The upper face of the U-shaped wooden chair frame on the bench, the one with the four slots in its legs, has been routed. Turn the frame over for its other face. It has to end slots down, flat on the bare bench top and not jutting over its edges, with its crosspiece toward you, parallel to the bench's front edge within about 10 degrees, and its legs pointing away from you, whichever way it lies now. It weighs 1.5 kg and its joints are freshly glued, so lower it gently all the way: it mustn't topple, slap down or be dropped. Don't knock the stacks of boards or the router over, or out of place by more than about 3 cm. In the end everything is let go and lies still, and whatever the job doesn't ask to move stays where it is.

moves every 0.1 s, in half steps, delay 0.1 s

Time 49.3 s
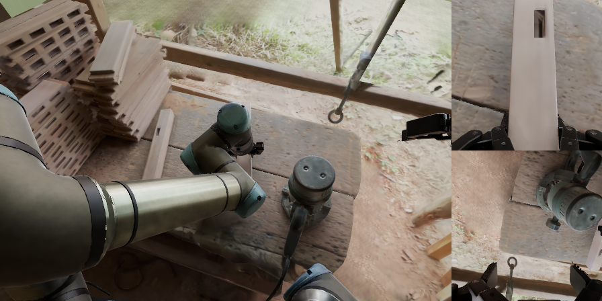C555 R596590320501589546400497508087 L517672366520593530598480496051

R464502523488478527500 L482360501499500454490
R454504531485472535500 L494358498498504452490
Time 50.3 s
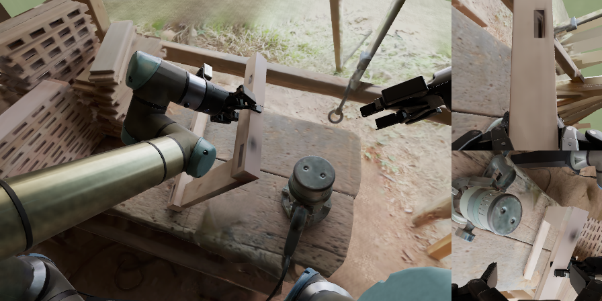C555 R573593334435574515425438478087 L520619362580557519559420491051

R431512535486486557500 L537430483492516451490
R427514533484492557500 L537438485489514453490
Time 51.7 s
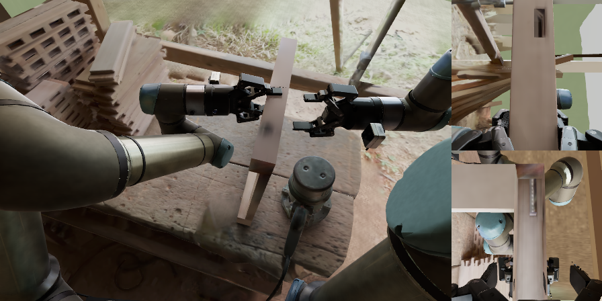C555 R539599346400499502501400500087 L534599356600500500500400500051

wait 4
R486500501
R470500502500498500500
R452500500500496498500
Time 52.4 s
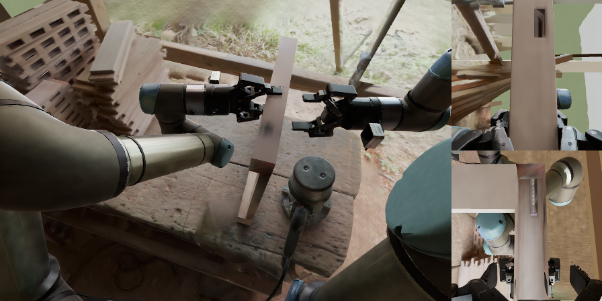C555 R538599346400499502501400500087 L534599356600500500500400500051

R442500500500494498500
R442500500500496500483
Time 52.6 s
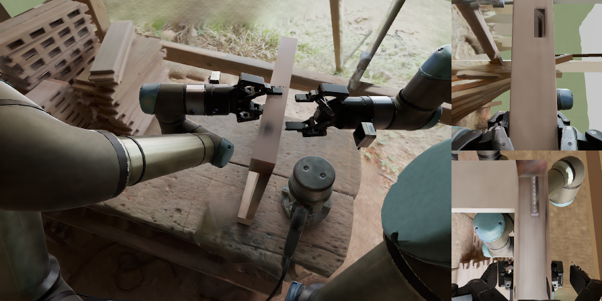C555 R533599346400500500500400500087 L534599356600500500500400500051

R448500500500498500483
R462500501500500500479
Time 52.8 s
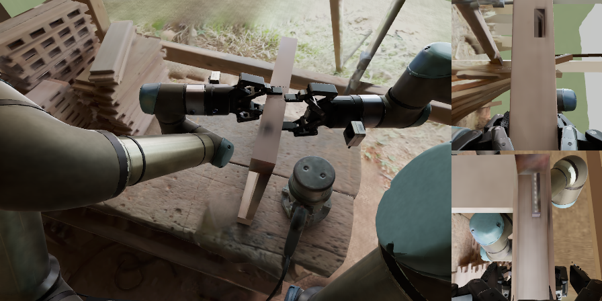C555 R528599346400500499500400500080 L534599356600500500500400500051

R470500500500500500493
R482498501500500500460 L498500500500500500537
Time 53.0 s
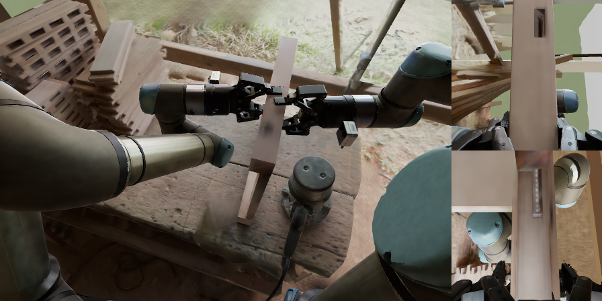C555 R524599346400500499500400500068 L534599356600500500500400500051

R492498499500500500460 L498500500500500500537
R498498500500500500460 L498500500500500500537
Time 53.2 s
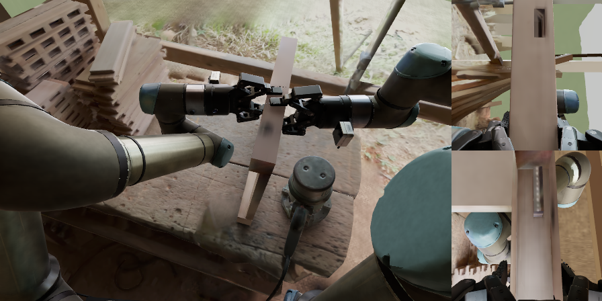C555 R523599346400500499500400500058 L534599356600500500500400500055

R500498500500502500460 L500502502500500500528
R500498500500502500460 L500504502498500502516
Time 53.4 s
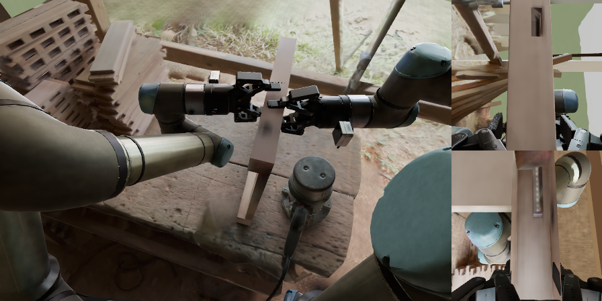C555 R523599346400500499500400500051 L534598356600499500499400500078

R500498500500500500460 L500504502
R500496500 L476504502497488508500
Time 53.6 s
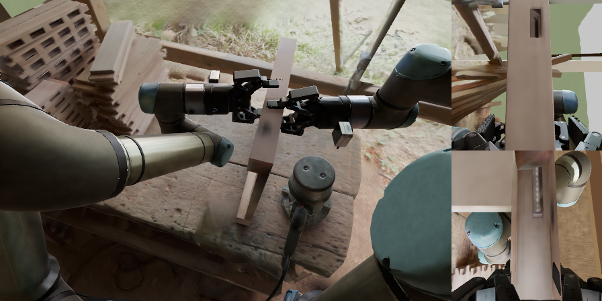C555 R523599346400500499500400501051 L534599356600500500500400500088

L450500504501478514500
R486500505498502496490 L408498501498460524500
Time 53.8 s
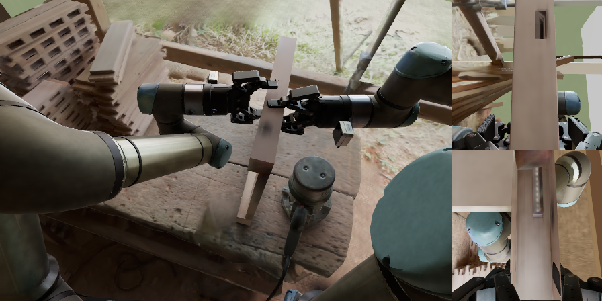C555 R523599346400500499500400500051 L531599357600502504502400501088

R473502508499500492490 L386498500498454530500
R453502513497500484490 L361494486494448534500
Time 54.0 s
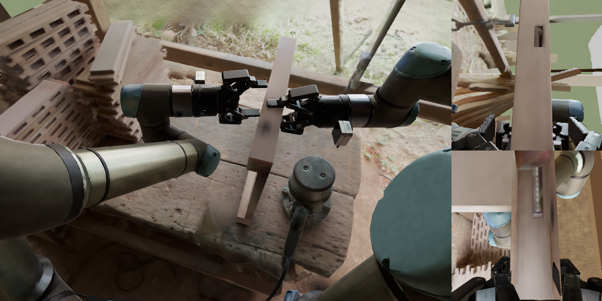C555 R522599347400501499499400501051 L523599357598510516510401502088

R443502514495500482490 L353490479493450536500
R429504517494500477490 L346486467494456534500
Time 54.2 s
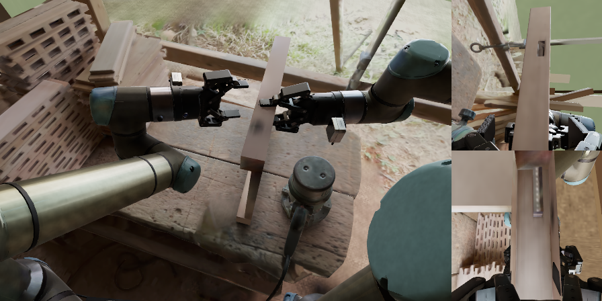C555 R517600348400506499494400502051 L510598356592521532520402507088

R424508519494500477490 L344484463494462534500
R418514522494500475490 L345482457494470532500
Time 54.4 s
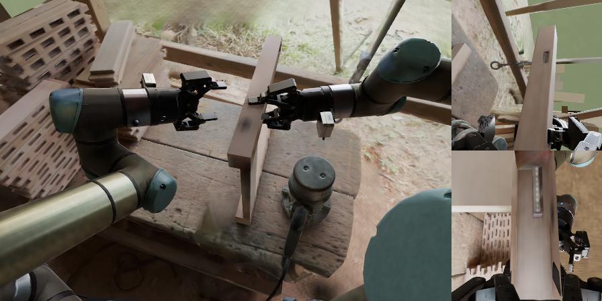C555 R513600349401511499489401504051 L500597354586529541527404511088

R418516522492500475490 L347480453492472529500
R412522524492500473490 L347478451494480528500
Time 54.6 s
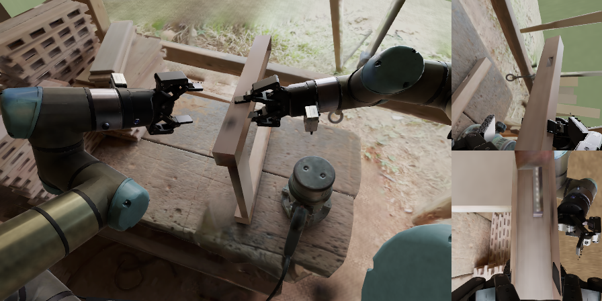C555 R504602351402521498479402506051 L482595349576541551537409517088

R410526524492500471490 L349478449494484528500
R400538525492500467490 L349474449494488528500
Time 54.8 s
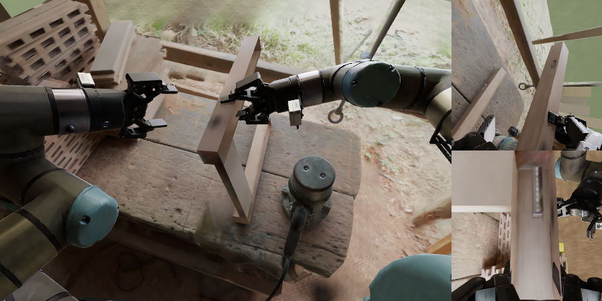C555 R496604354405530498470405508051 L468593344569548554544413522088

R394546528491500465490 L351472449494490526500
R388558530489500463490 L353470451496494524500
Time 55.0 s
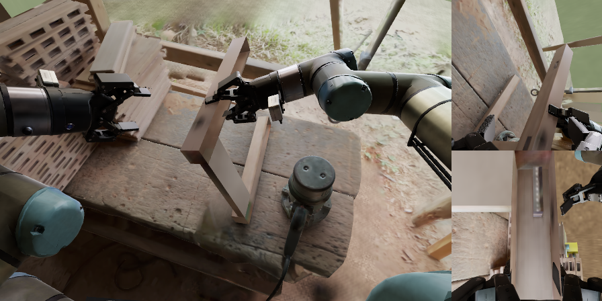C555 R487607356408539497460409511051 L454591339562555556550418526088

R387564532489500461490 L355470453498496524500
R392576530489500461490 L371472458499496520500
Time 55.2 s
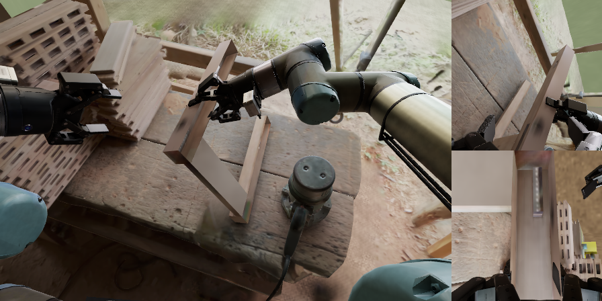C555 R476612359414550495450415514051 L440588335556560556556422528088

R396584530489500459490 L384476465499498518500
R402594527489500461490 L414482474499498512500
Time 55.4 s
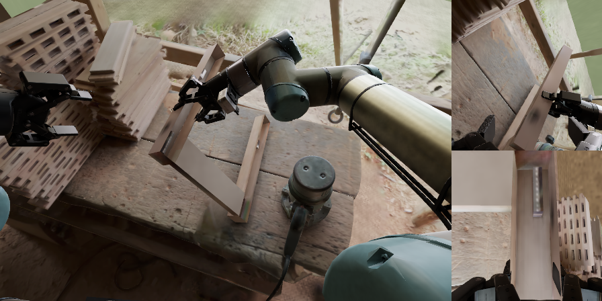C555 R466619361420560493440422516051 L429586331552564557561426529088

R408602527487500459490 L431484479499500510500
R416608524487500459490 L465494489
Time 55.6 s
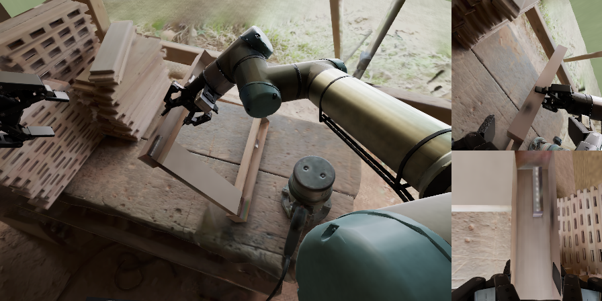C555 R457627364429569491430431519051 L421584329549566557563428529088

R422614522487500459490 L484496497
R428616519489500459490
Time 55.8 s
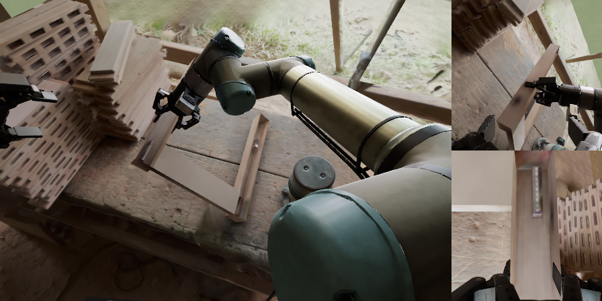C555 R451634366436576489424439521051 L418583328548567557565429529088

R435620517489500459490
R445622514489500459490
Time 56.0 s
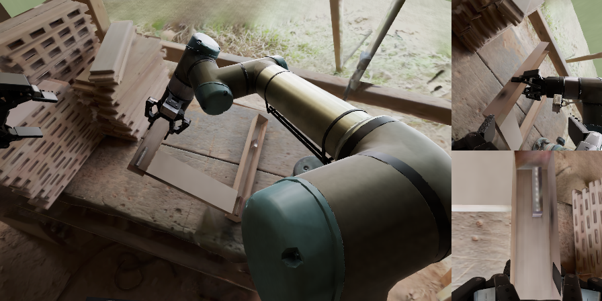C555 R443647368449585485415453523051 L418583328548567557565429529088

R451622512489500461490
R463614511491500463490
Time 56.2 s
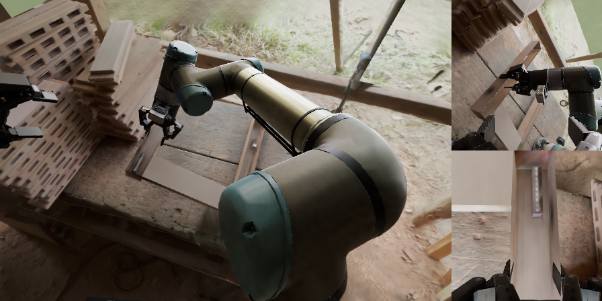C555 R438658369460590482410465525051 L418583328548567557565429529088

R469608510491500465490
R479594507492500471490
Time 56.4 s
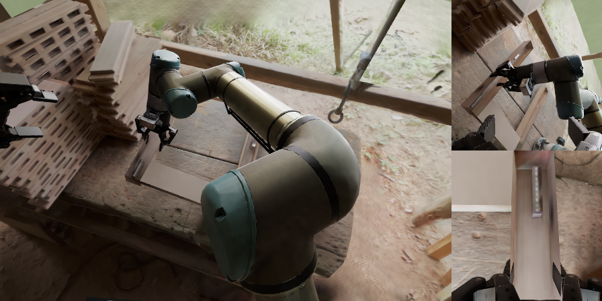C555 R435668370471593479406476526051 L418583328548567557565429529088

R484586505494500475490
R490568501495500480490
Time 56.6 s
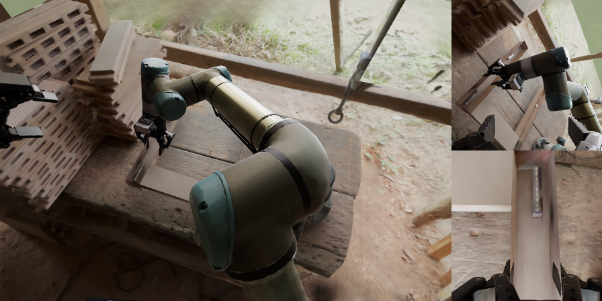C555 R433677371479595477405486526051 L418583328548567557565429529088

R494560502495500482490
R496544500495500486490
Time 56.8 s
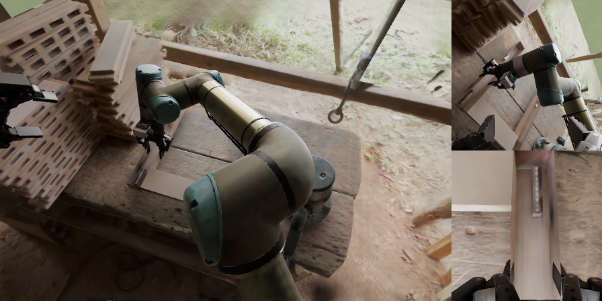C555 R432683371486596475404492526051 L418583328548567557565429529088

R496538500497500490490
R498520500
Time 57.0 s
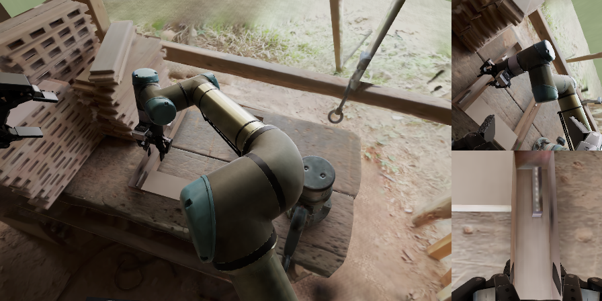C555 R432687371490596474404497526051 L418583328548567557565429529088

R498510500
hold
